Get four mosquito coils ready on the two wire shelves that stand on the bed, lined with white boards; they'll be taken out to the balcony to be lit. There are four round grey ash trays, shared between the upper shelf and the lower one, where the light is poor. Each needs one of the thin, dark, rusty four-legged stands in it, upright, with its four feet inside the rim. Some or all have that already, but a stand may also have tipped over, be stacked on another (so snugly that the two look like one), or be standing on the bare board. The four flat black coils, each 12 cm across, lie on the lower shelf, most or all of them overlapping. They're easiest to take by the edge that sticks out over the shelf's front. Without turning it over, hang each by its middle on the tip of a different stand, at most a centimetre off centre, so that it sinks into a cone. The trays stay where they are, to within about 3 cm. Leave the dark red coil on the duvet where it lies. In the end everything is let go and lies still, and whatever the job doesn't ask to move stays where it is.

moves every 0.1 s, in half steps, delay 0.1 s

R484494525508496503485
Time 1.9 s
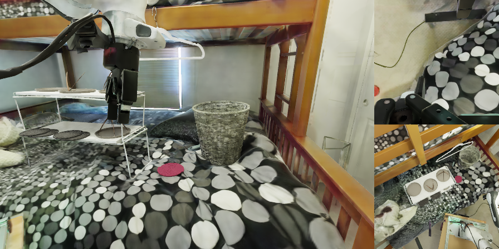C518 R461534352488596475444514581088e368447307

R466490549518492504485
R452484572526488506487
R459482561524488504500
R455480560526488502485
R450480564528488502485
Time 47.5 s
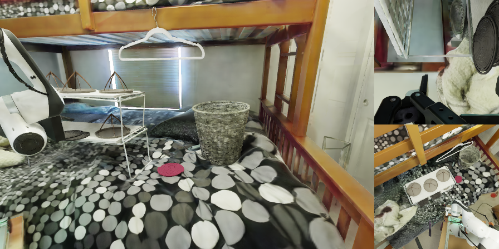C518 R335558444439505579502600495081e379449335

R496502518501506508500
R498496520501504506500
R498492520504504504500
R498488520
R498488520
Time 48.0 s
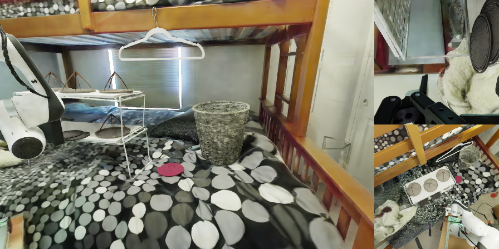C518 R335559444439504579499600494081e379450337

R498492518
R499496516
R499500514
R499502510
R500502504
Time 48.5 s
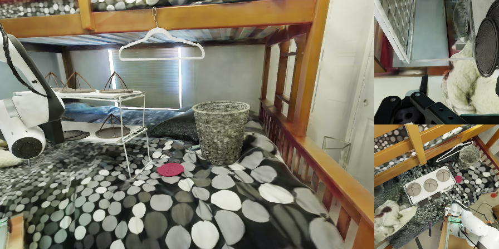C518 R334558446440502580498600496081e379450338

hold
hold
hold
hold
R480518502500502500494
R457540504500504500494
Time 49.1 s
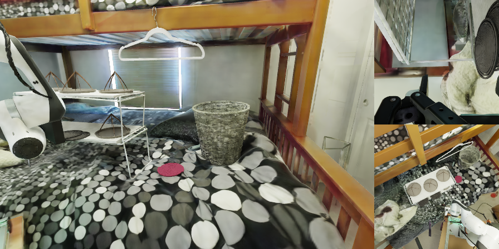C518 R334558447441502580498600496080e379451340

R443556507498504500495
R431570510498504500494
R428576518498504500494
R436568521500504500495
R437564533500504500488
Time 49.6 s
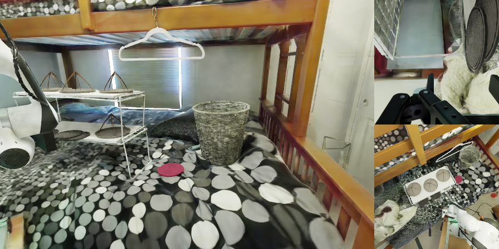C518 R325567447443502582498600496068e378455349

R442556541500504500488
R455542536500502500490
R460528541500500502490
R466518543500500502490e515530541
R470510544500500502492e517526534
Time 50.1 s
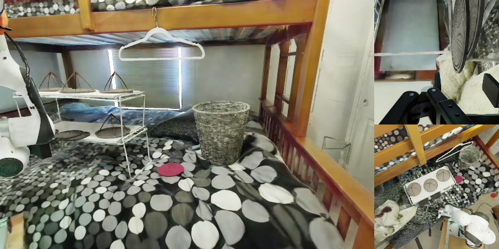C518 R315576453444502583498600497046e377462362

R479508532
R486510529496502500491
R490508525494502498491
R490506523494500498493
R488504521e523510510
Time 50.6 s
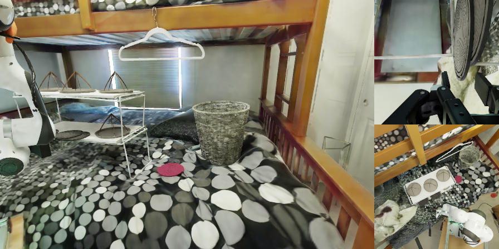C518 R312576458445501583497600497037e378465365

R490504519e525510512
R492506519
R492508519
R493508515
R493506511
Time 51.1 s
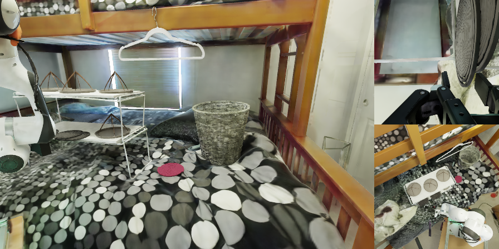C518 R310576461445501584497600497037e380467367

R496506506
R498504504e518504504
R500504502
R500504502
R502502502
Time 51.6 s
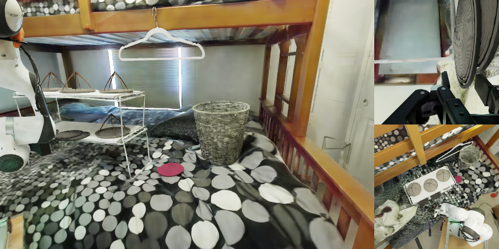C518 R309576462445502584498600496037e380467368

hold
hold
R496500498
R496500498
hold
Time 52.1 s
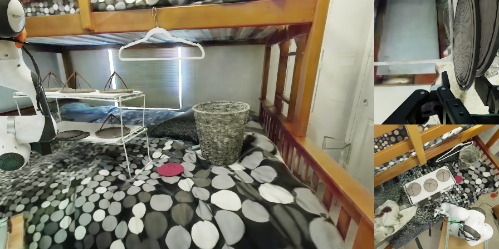C518 R309576462445503583498600495037e382467368

hold
hold
hold
R500500500500500500463
R500500500500500500463
R500500500500500500466
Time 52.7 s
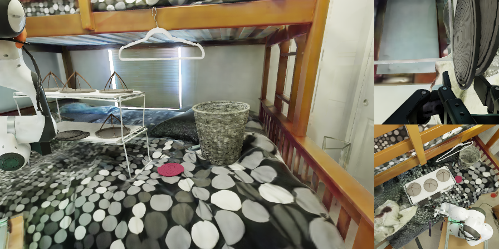C518 R309576462445503583498600495030e382467368

R500500500500500500475
R500500500500500500484
R500500500500500500493
hold
hold
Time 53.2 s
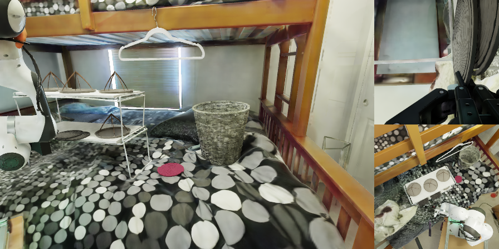C518 R309576462444503583498600495005e382466366

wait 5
R505474488500498500496
R510450475500494498496
R515418445500484496496
R521392415501474494496
R531370392499468494496
R532394408498478496496
R537390401496476496496
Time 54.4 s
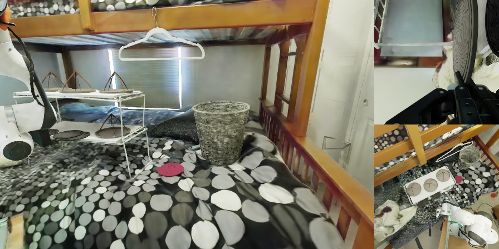C518 R310565455434503575502600497005e381459355

R539384399496476498496
R545370395496472500496
R556352410496478500496
R544382431498488502496
R543374439498492502496
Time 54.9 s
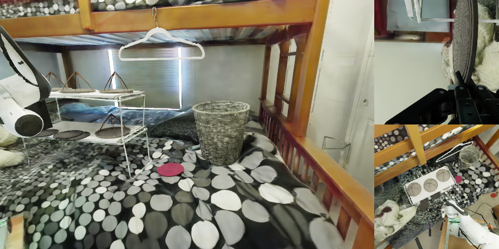C518 R316546443423506564505600497005e375448329

R540374457498498504496
R546364476498502506496
R551366514498506506496
R550376544496510504496
R545400564496510504496
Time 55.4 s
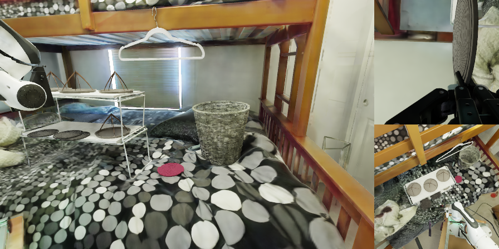C518 R325524442423506564506600498005e368447308

R538418575496510506496
R533436579495508508496
R523458562495506508496
R523462566495506510496
R522462572493506509496
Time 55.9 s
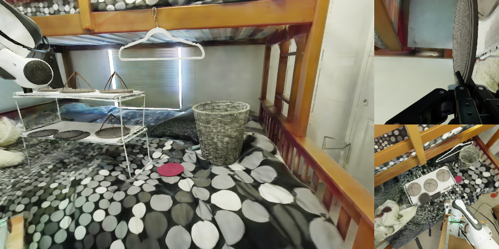C518 R332511454428506569507600499005e368447307

R527456583493508509496
R520462568493506509496
R519466566493508511496
R515472561493508511496
R513474557493508511496
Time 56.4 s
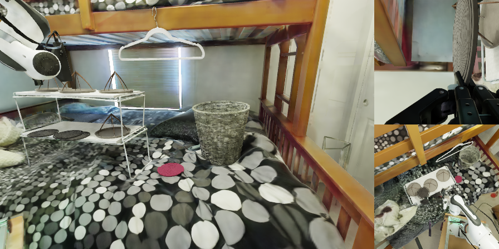C518 R337504467433506574505600497005e371447315

R512476553495506514496
R508478547495506514496
R505482537495506512496
R501484532495506512496
R500484526497504512496
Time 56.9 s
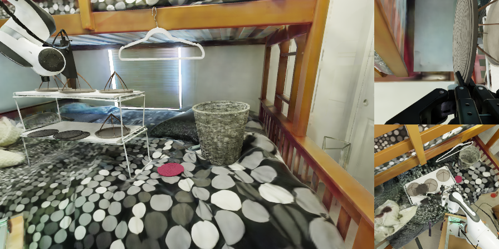C518 R340502474435506576504600496005e373447319

R500482526497504514496
R502484524497506514496
R502484526495506514496
R500486522497504512496
R497486516497504512496
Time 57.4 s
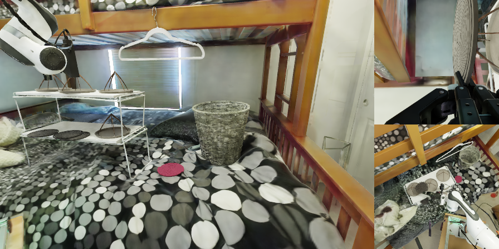C518 R341501478437505578502600495005e374447322

R497488512497502512496
R495490508497502512496
R495490508497502512496
R496490506497502510496
R496492504497500508496
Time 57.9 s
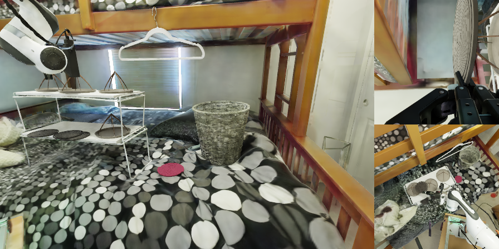C518 R342500479438505578500600494005e374447323

R498494504498500506496
R498496502
hold
hold
hold
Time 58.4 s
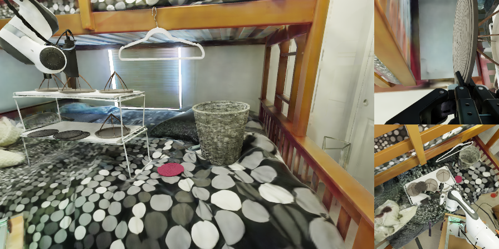C518 R341499479438504578497600493005e374447323

hold
R476502518500506498496
R455502536500512498496
R440504547500516496496
R427508556501516494496
R425512562501518492496
R432512563501518492496
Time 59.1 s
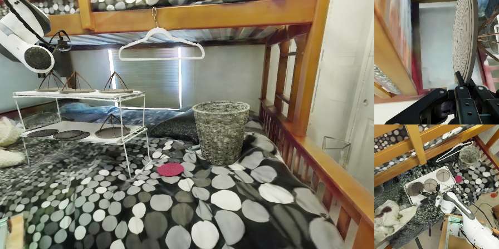C518 R333499485444504583495600492005e374448328

R436516567501516492496
R440518569499514492496
R459518555501510490496
R470522546501506490496
R481524537501504490496
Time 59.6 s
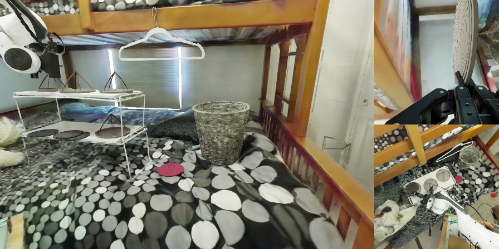C518 R322500494452504588494599492005e376450338

R488526525501502490496
R489528515501502490496
R492536505501500490496
R490540501501500490496
R492534499501500492496
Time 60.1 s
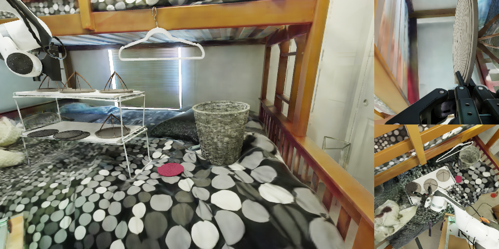C518 R321504498453505588494599491005e377453344

R492532497503500492496
R492528495503500492496
R491528493505498492496
R491528493505498492496
R491526491505498490496
